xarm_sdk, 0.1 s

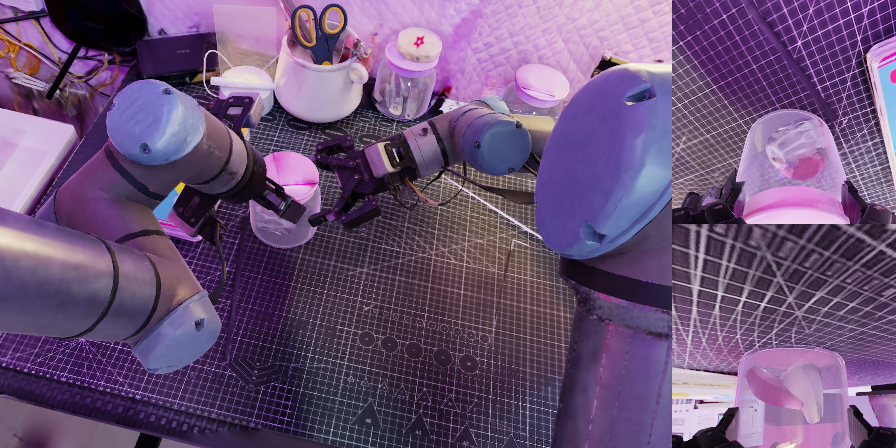R 503 112 60, -43 84 -34, -89 -46 0, 88. L 473 145 96, 47 -25 -85, 47 88 0, 77. Camera 5 16 729, 57 4 -82, 20 -98 9
right.set_servo_cartesian([503.4, 111.8, 60.2, -179.8, 69.9, -62.7])
right.set_gripper_position(850)
left.set_servo_cartesian([472.9, 145.5, 96.2, -179.9, 31.9, 152.3])
left.set_gripper_position(749)

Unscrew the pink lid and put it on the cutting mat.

right.set_servo_cartesian([503.6, 112.0, 60.3, -179.9, 69.9, -62.7])
left.set_servo_cartesian([469.8, 139.3, 95.4, -179.9, 31.9, 170.2])
left.set_gripper_position(598)
